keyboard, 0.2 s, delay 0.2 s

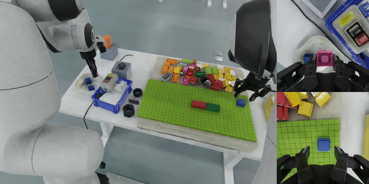R 487 615 533, -2 100 1, 95 2 -30, 54. L -237 624 711, 3 100 -2, 44 -3 -90, 30. Camera 679, 0 74 68, 100 0 0

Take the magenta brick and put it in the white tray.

L> r1 w1 x29
